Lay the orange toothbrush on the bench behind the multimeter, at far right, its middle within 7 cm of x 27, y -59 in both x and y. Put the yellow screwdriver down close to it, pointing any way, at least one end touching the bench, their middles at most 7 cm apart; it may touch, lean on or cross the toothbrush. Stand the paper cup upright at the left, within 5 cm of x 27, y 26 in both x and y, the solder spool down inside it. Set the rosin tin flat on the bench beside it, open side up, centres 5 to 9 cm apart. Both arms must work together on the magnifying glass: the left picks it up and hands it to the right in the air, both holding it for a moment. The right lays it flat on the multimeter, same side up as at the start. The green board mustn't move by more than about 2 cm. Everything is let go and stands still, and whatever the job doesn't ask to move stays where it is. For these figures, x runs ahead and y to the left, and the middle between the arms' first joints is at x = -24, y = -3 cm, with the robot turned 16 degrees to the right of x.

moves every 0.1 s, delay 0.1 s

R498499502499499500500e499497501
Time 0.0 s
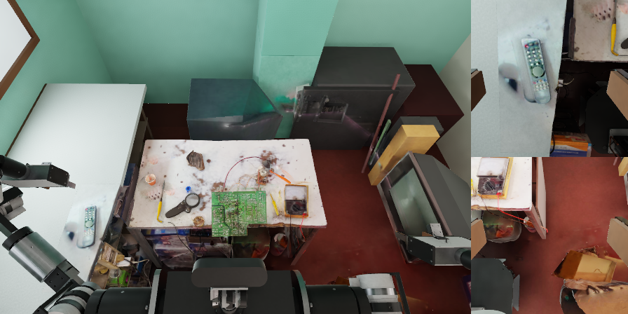C556 R635696319496582557600503503075e703682265 L363699354499596528600500504075e314693323

R494496508497498500500e495488504
R488493517493496499500e490477510
R482491528490494498500e485466518
R476491539488493498500e479459526
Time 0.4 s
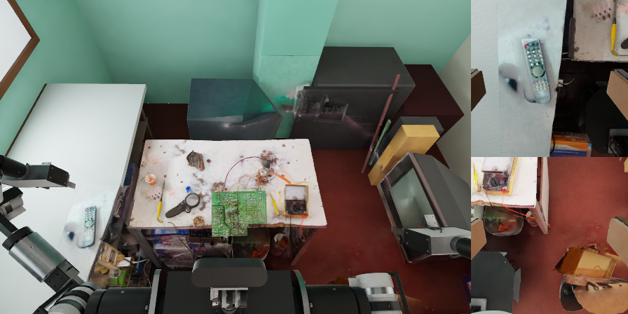C556 R630693326494587549600502509075e699675270 L363699354499596528600500504075e314693323

R472495551486492498500e473455536
R468503562486491498500e467455548
R464513573486491498500e461459560
R461526582485490497500e454465572
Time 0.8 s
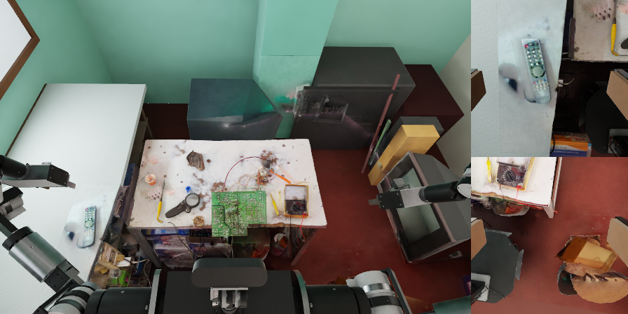C556 R615694352491595530597503522075e685658289 L363699354499596528600500504075e314693323

R459541587486489497500e448475580
R458556588488489496500e444488585
R458570586490488495500e440502588
R457582579491487495500e438516586
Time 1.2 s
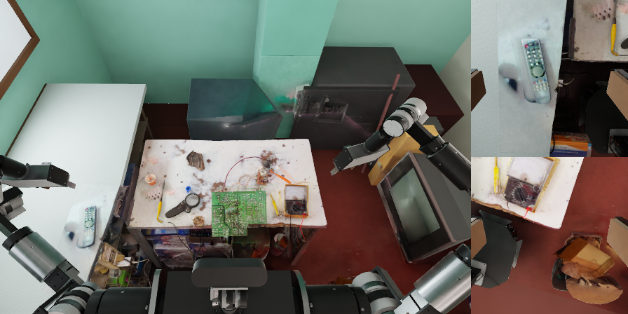C556 R596716390492599512592502539075e661653322 L363699354499596528600500504075e314693323

R457591569492487495500e438529580
R457595558494486495500e439538571
R458593546495485496500e442544560
R461587534496486497500e448546549
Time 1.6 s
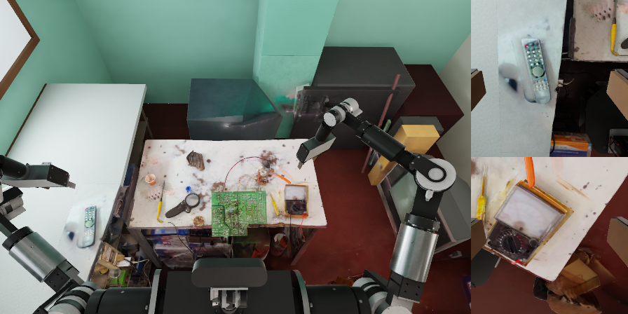C556 R577754416497600503582501557075e636665351 L363699354499596528600500504075e314693323

R465578524497488498500e455543538
R470564516498489498500e462538527
R477546509499492498500e472529518
R486527504499495499500e484517510
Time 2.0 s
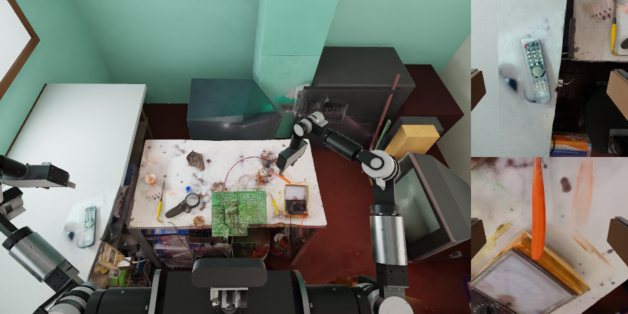C556 R564781423500600500572500569075e620680364 L363699354499596528600500504075e314693323

R495510501e495506503
R499502500
hold
hold
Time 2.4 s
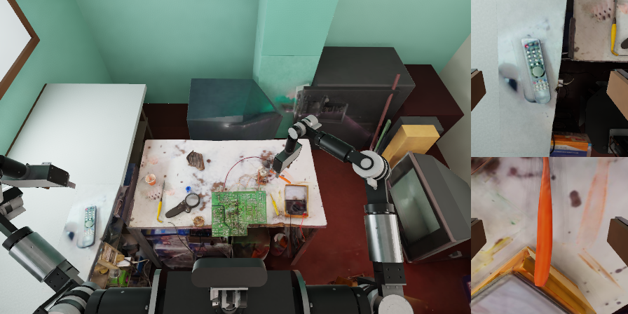C556 R563784424500600500571500571075e617683365 L363699354499596528600500504075e314693323

hold
R499505499501503500471
R499511499501505500471
R500513499500504500488
R500513499500503500500
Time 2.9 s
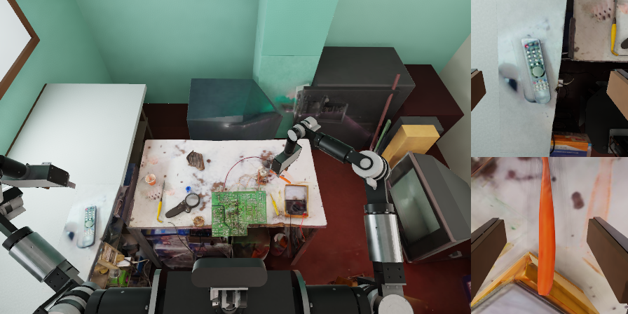C556 R563787423500600501574500567048e617684366 L363699354499596528600500504075e314693323

R499513499
R500513500500501500500
R500514500
R500514499
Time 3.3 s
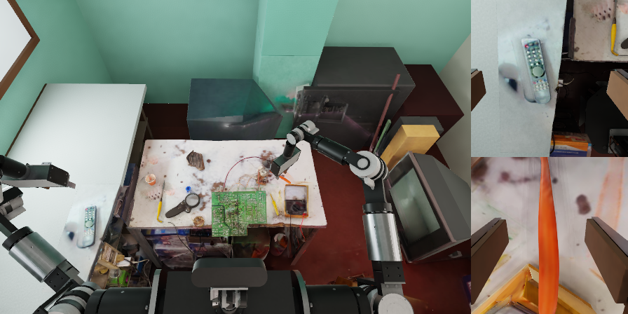C556 R563793423500600501575500566047e617687367 L363699354499596528600500504075e314693323

R500510499
R500507500
R500504500500501500460
R500501500500501500460
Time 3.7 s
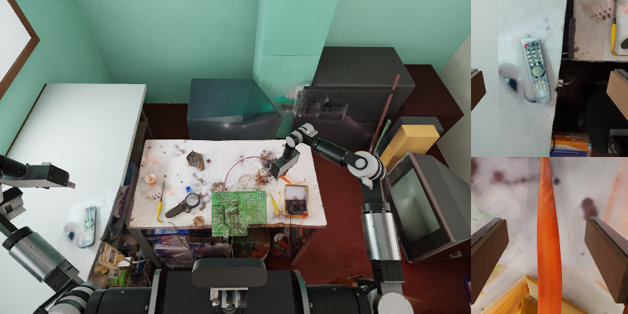C556 R563796423500600501576500565025e617689368 L363699354499596528600500504075e314693323

R500500500500500500475
R500500500500500500490
R500500500500500500493
R500500500500500500493
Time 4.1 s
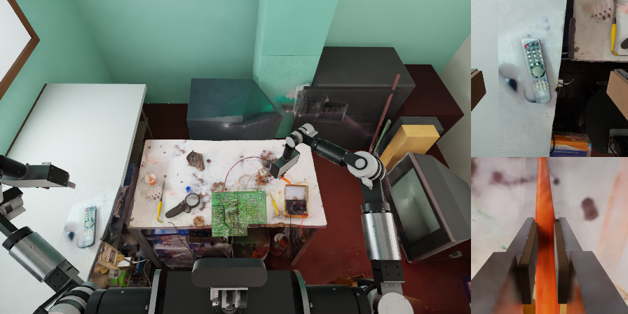C556 R563796423500600501576500565009e617688367 L363699354499596528600500504075e314693323

R500500500500500500493
R504496502
R508491503
R513484509
R517478514
R517478518
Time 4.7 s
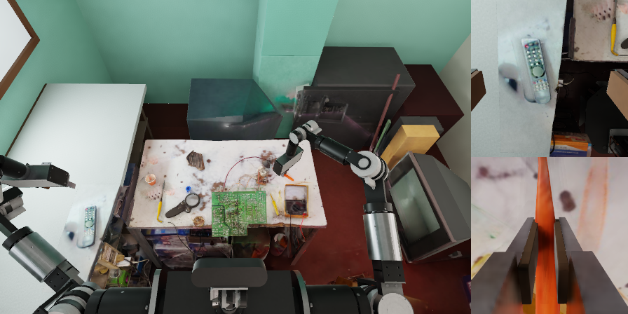C556 R568790427500600500576500566009e619687367 L363699354499596528600500504075e314693323

R515480520
R508489511
R502498503
hold
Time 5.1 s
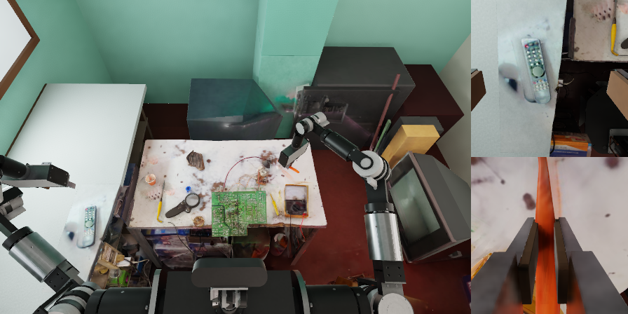C556 R572785432500600501576499565009e619687367 L363699354499596528600500504075e314693323

hold
R500500500500501500493e501499500
R503502502502504500493e501497499
R507504505504508499493e503493497
R511505506506512498493e504490496
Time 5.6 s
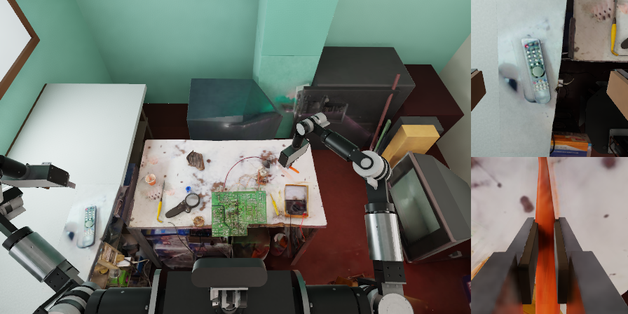C556 R573786433500600504580497560009e620685366 L363699354499596528600500504075e314693323

R513507506508515499493e505488495
R517507506508517499493e506486493
R520507506508519500493e505485493
R521507505509520501493e506483492
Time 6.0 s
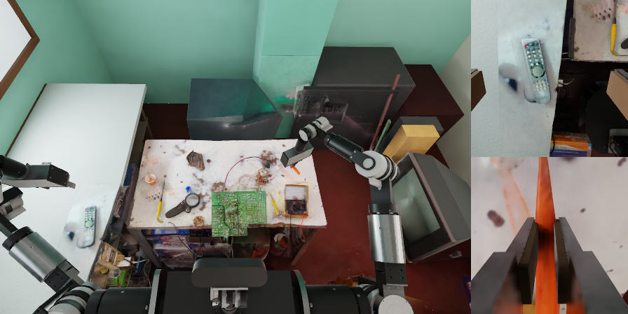C556 R579789436503599516592491537009e622680363 L363699354499596528600500504075e314693323

R523507502509520502493e506483491
R524506501509519503493e506483490
R524505499508519503492e506484491
R523504497507518504492e505486491
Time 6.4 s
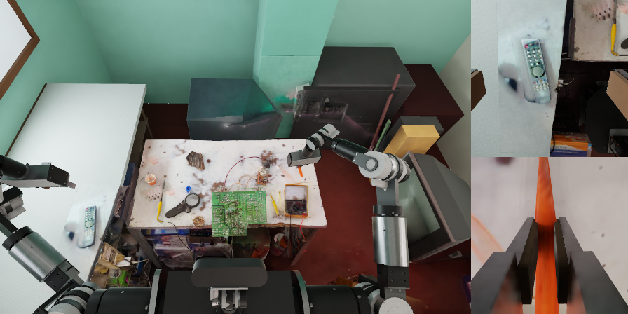C556 R589792437505596528600493507009e625673360 L363699354499596528600500504075e314693323

R521503497506515505492e504487492
R518503496504513504492e503490493
R513502497503510503492e502493495
R508501498502505502492e502496497
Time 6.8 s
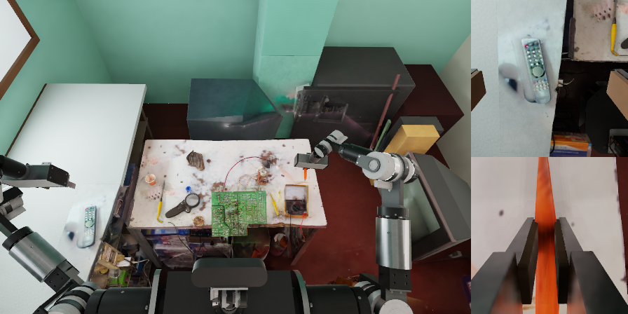C556 R596794436505594533599500487009e626669357 L363699354499596528600500504075e314693323

R504500499e501498499
hold
hold
hold
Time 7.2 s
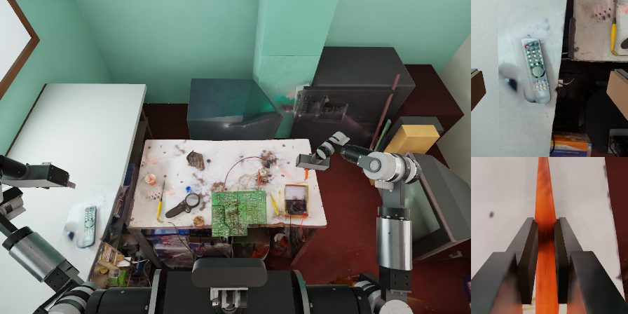C556 R597794436505594534599500486009e626668357 L363699354499596528600500504075e314693323

hold
R500505500
R500511500500501499492
R500514500
R499513500
R500510500
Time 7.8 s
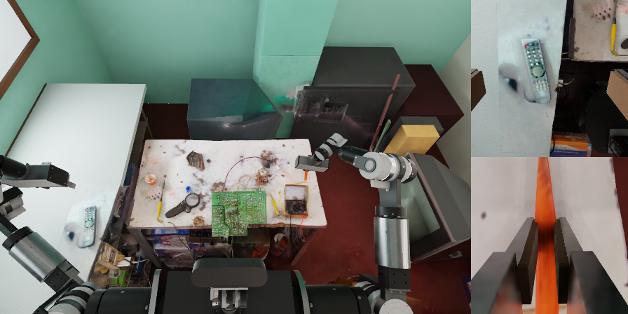C556 R597798436506594534599500485009e625670358 L363699354499596528600500504075e314693323

R500508500
R500504500500500500520
R500501499500500500520
R500501500500500500509
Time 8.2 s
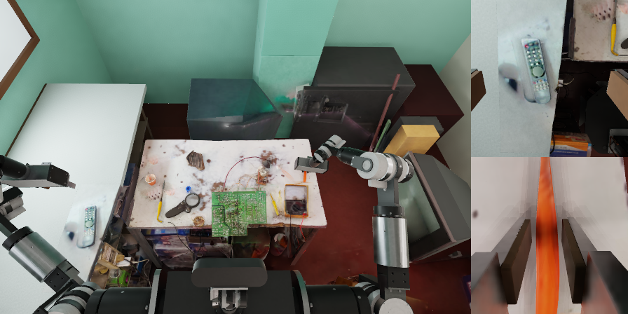C556 R597800436506594534599500485028e624671359 L363699354499596528600500504075e314693323

R500500500
hold
hold
R500494499
R499487499
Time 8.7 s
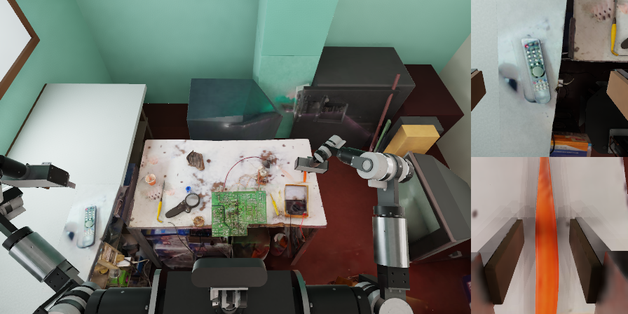C556 R597799436506594534599499485028e624670358 L363699354499596528600500504075e314693323

R495475502
R492467505
R488463511
R485463515
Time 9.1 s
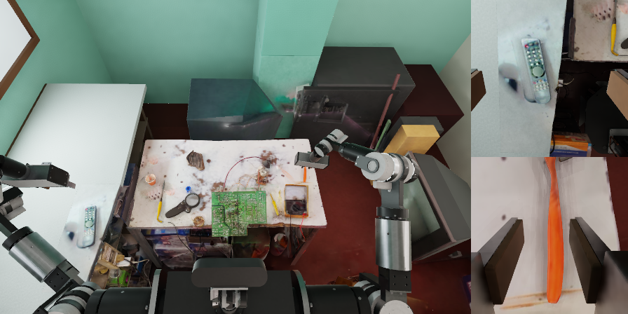C556 R594787438506594533599499485028e624666356 L363699354499596528600500504075e314693323

R482466518
R481469520
R489483512
R497496503
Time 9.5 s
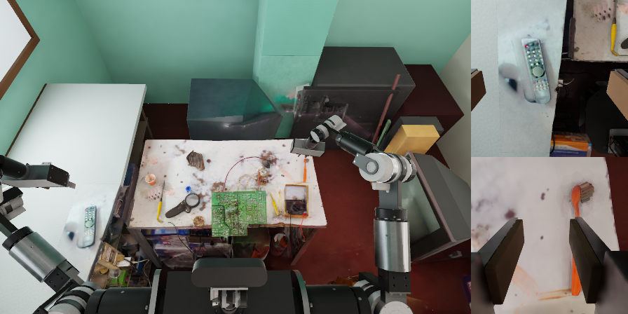C556 R587775444506594534599499485028e621665355 L363699354499596528600500504075e314693323

hold
hold
R495501496e499498499
R482506483501496499500e495493496
R466511465501492499500e490487491
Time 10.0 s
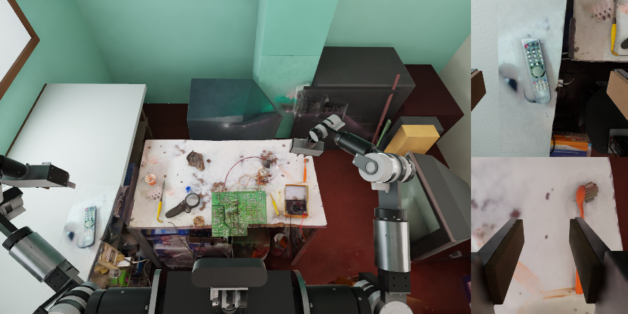C556 R584777441505594535599499487028e619663354 L363699354499596528600500504075e314693323

R455514449501488499500e487483488
R450515435501485499500e485481485
R451515425500483500500e483480484
R456514422499482501500e483481483
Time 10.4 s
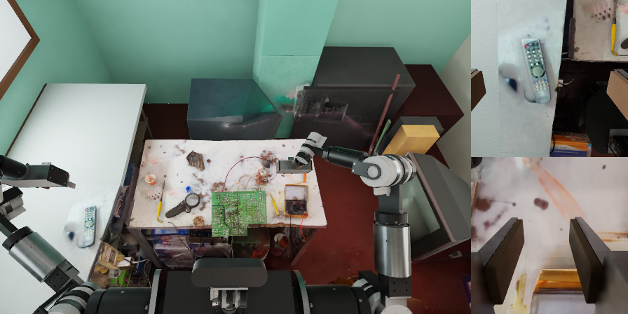C556 R564783414498593536600499509028e614656349 L363699354499596528600500504075e314693323

R466513425499484501500e485484485
R477510438499487500500e488488488
R488505461499492500500e493493492
R496502486e497497497
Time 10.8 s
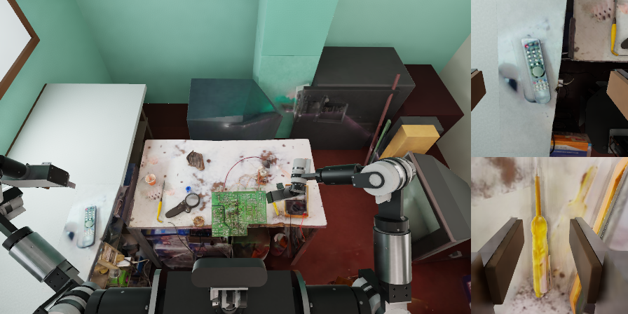C556 R554788388491594533596500527028e609651344 L363699354499596528600500504075e314693323

R499500498
hold
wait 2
R500505500
R500510501
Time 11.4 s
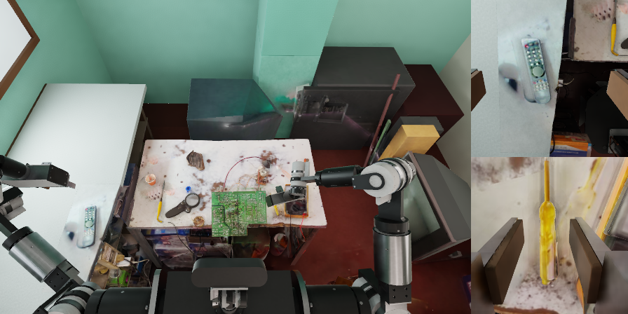C556 R554788387490594533596500528028e608651344 L363699354499596528600500504075e314693323

R500511501
R500511501499499500500
R500511501e500509508
R500512501
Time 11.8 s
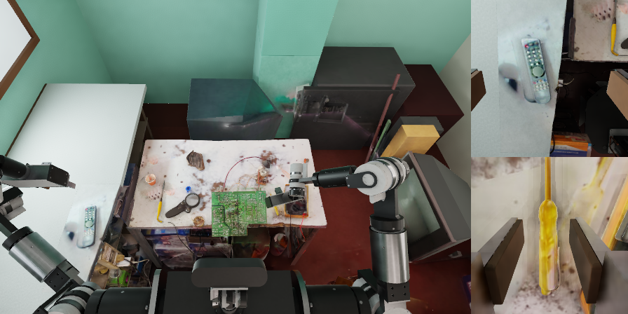C556 R554793388490594533596500529028e606653346 L363699354499596528600500504075e314693323

R500512501
R500511501
R500511501
R500511501
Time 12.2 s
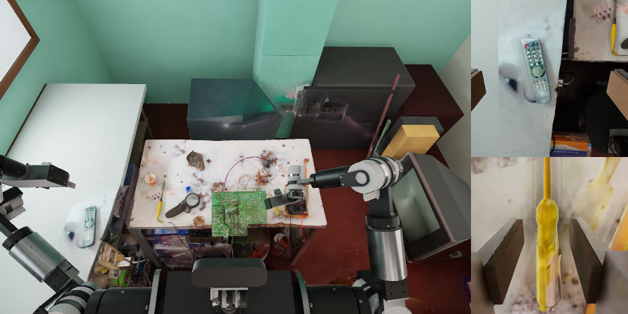C556 R553798389490594533596500529028e604656349 L363699354499596528600500504075e314693323

R500509501e502509508
R500507501e505509508
R499504500500500500473
R500502500500500500473
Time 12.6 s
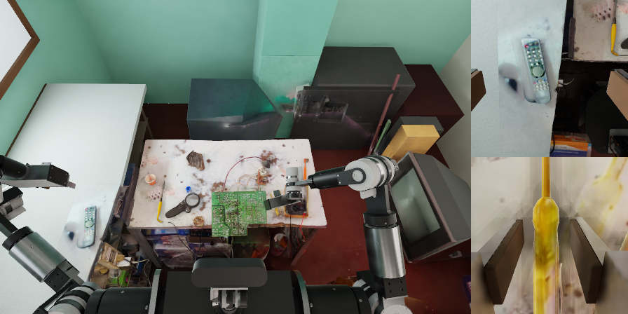C556 R553801389490594533596500529014e604659351 L363699354499596528600500504075e314693323

R500500500500501500487
R500500500500501500487
R500500500500500500487
R500492500
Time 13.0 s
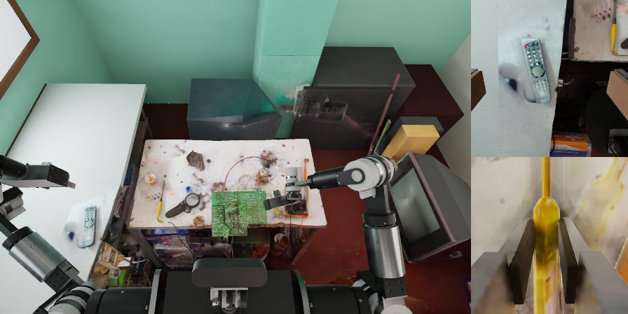C556 R553801389491594533596500528014e605658350 L363699354499596528600500504075e314693323

R500484500
R500469500
R500458500
R499458501
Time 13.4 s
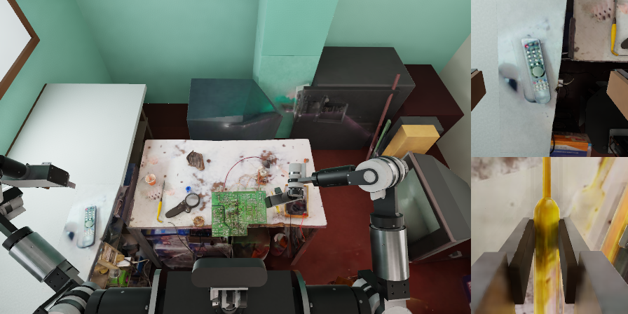C556 R554789389491594532596499528014e610654347 L363699354499596528600500504075e314693323

R499461501
R499478501
R499494501
hold
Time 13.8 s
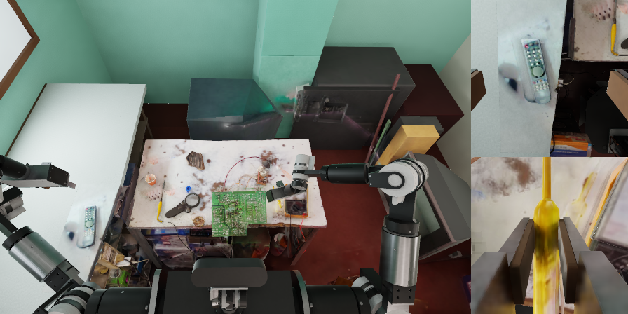C556 R553779389491594533596500528014e617650343 L363699354499596528600500504075e314693323

hold
R502500508500502501490e503504503
R507500529500508501490e507512511
R517503552501515501490e510522520
R529507568501521501490e514530525
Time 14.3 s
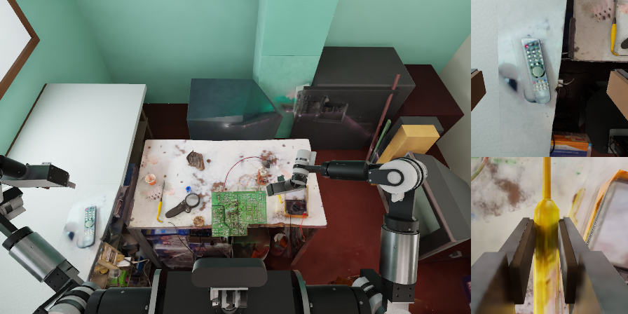C556 R557779401493594535599501517014e619656347 L363699354499596528600500504075e314693323

R543511573500525501490e516536527
R552515569499526501490e517538526
R556517557499524500490e516536522
R549517541499519499490e512530516
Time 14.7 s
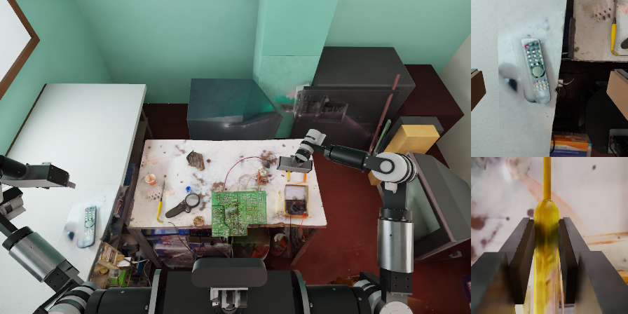C556 R577784431506594534598501480014e625668357 L363699354499596528600500504075e314693323

R532512523499512499490e507519510
R512505508500504500490e503507504
R502501502
hold
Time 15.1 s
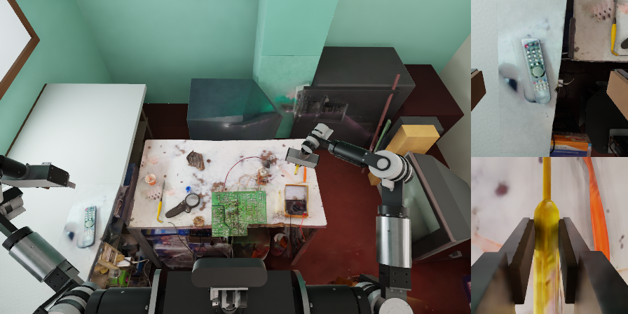C556 R585787437510594533595500470014e627675360 L363699354499596528600500504075e314693323

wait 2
R501506500
R501512499499501499490
R501514499
R500514500
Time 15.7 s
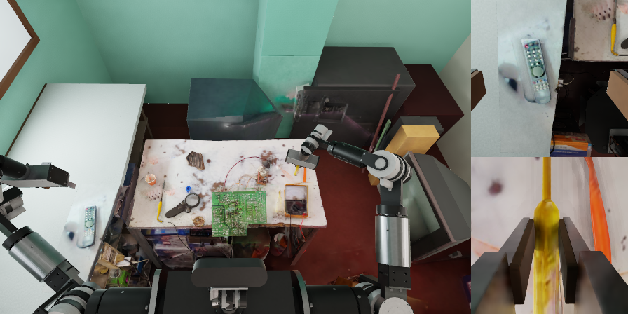C556 R585791437511594532595499470014e627676361 L363699354499596528600500504075e314693323

R500514500
R500514499
R500514499
R500514500
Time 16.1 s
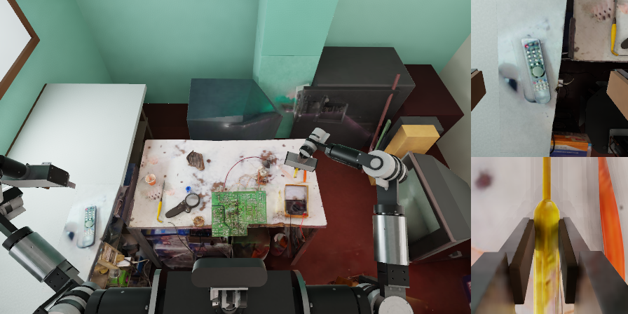C556 R585797437511594532595499469014e626679363 L363699354499596528600500504075e314693323

R500511500
R500508500
R500504500500500500521
R500501500500500500521
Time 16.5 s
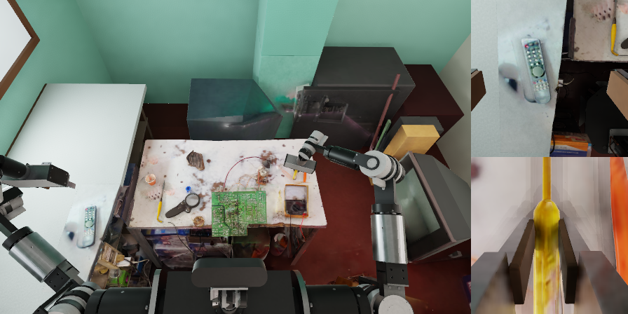C556 R585800437511594532595499470023e625681364 L363699354499596528600500504075e314693323

R500500500500500500510
hold
hold
hold
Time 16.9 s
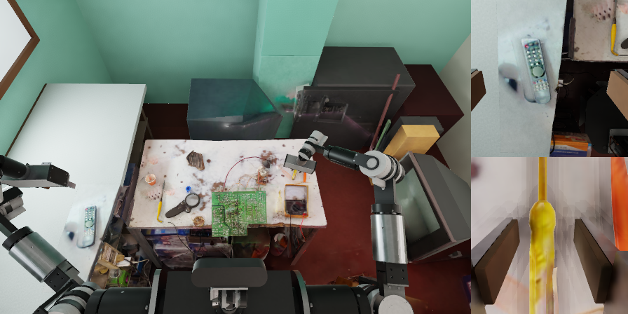C556 R585800437511594532595499470033e625681364 L363699354499596528600500504075e314693323

R500492499
R500483499
R498468498499501501540
R496456497498502502540
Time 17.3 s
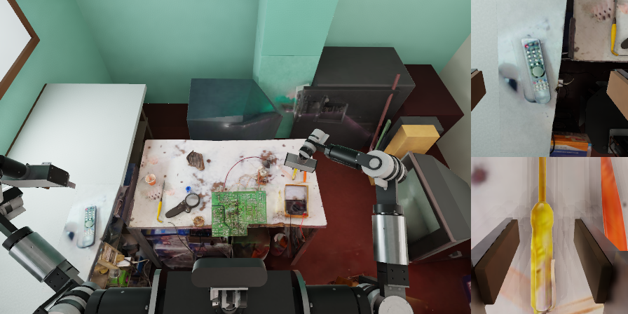C556 R585793436511594531595499469054e626678362 L363699354499596528600500504075e314693323

R493451494494506504520
R491451491490510506500
R489452489489511507500
R488453487489511507500
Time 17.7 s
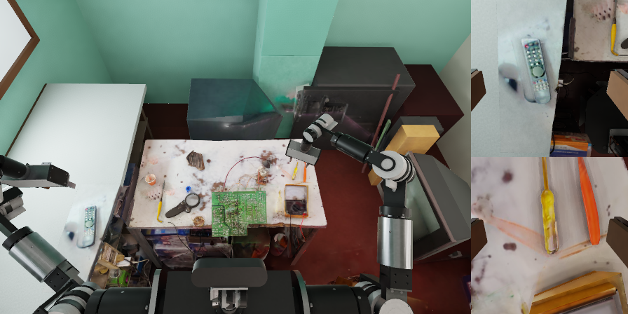C556 R582772431507598516590501457074e627672359 L363699354499596528600500504075e314693323

R486454485489511507500
R485454484489511507500
R484457483490510506500
R483460482490509506500
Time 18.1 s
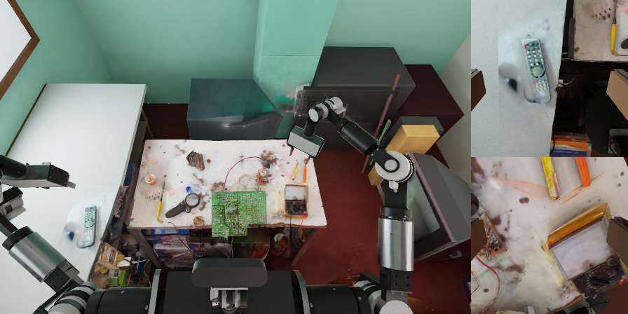C556 R576753424499600499582500443074e625669357 L363699354499596528600500504075e314693323

R490477490495505504500
R497494499
hold
hold
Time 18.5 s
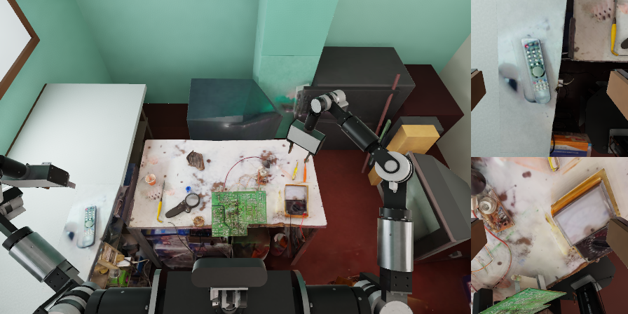C556 R574747421496600494579500439074e624668357 L363699354499596528600500504075e315693324

hold
L507503505499500499500e503499504
L526510519495499498500e512497514
L550522537491497497500e525495527
L570538551488495496500e537497538
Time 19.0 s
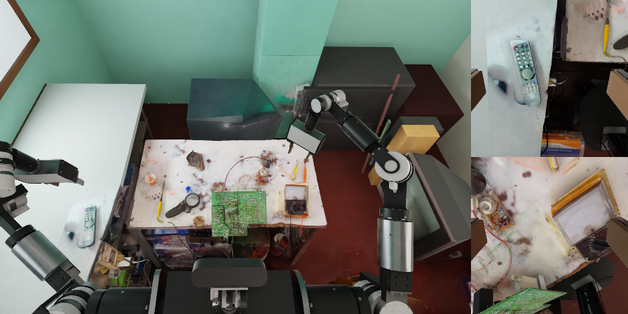C556 R574747421496600494579500439074e624668357 L375704363502598522600497506075e321692330

L584557558487494496500e548502545
L593575560487492498500e558507549
L595591557488491500500e566513549
L591603549491491502500e569520544
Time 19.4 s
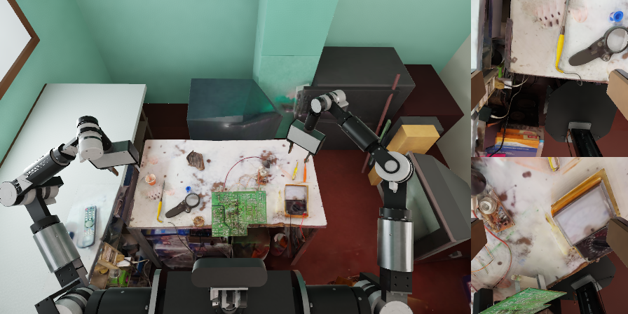C556 R574747421496600494579500439074e624668357 L414734390506600504598493519075e343695349

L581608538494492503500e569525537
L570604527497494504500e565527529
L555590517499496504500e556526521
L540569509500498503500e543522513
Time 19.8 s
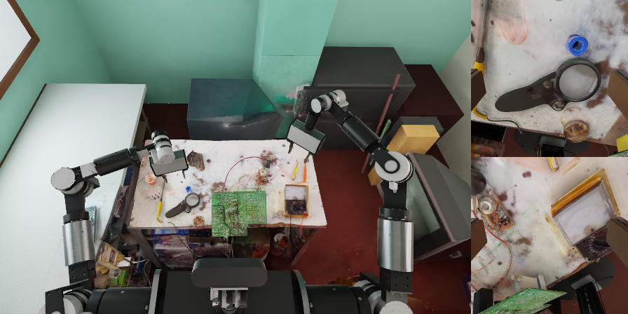C556 R574747421496600494579500439074e624668357 L444777404502600500596498530075e367704362

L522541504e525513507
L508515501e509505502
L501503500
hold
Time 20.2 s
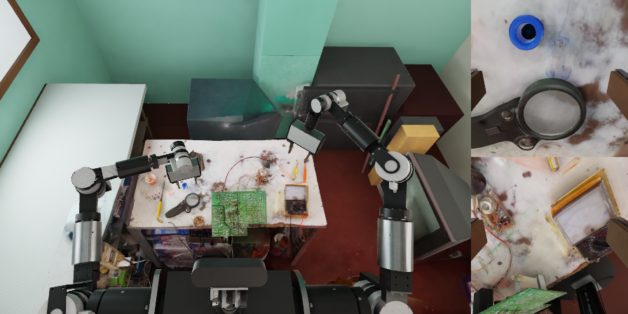C556 R574747421496600494579500439074e624668357 L449788405500600500595500530075e376708365

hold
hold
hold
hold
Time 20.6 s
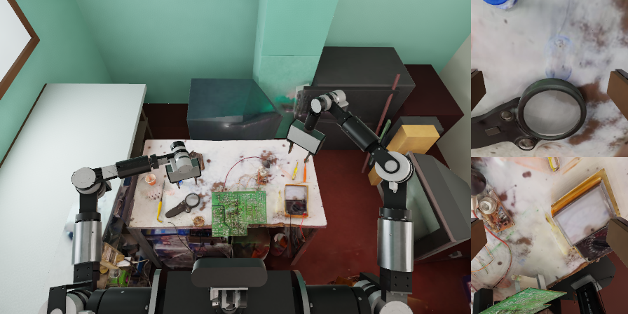C556 R574747421496600494579500439074e624668357 L449788405500600500595500530075e375708365

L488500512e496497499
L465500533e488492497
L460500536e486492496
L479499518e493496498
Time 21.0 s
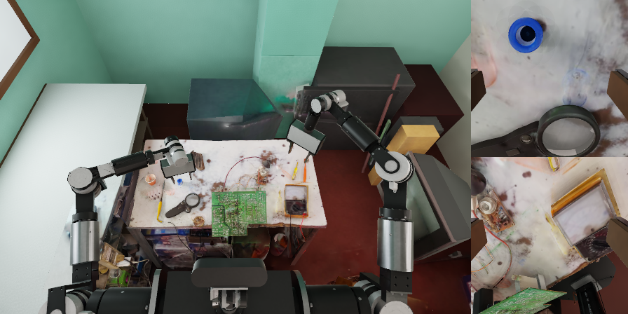C556 R574747421496600494579500439074e624668357 L438788415500600500595500530075e373707365

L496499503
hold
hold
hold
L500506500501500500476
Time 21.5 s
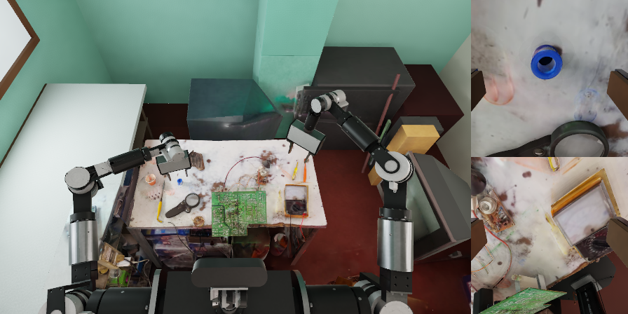C556 R574747421496600494579500439074e624668357 L437788416500600500595500530075e372706364

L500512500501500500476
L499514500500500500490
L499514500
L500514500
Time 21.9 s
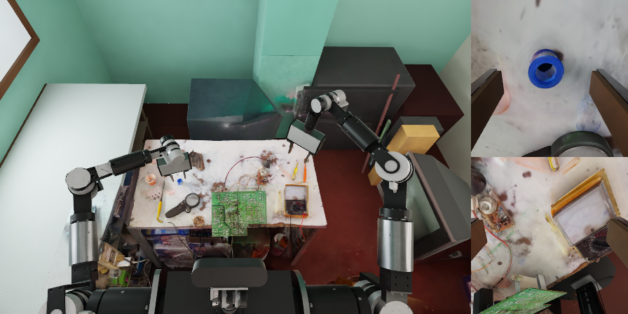C556 R574747421496600494579500439074e624668357 L437793416500600501595499530052e371708364

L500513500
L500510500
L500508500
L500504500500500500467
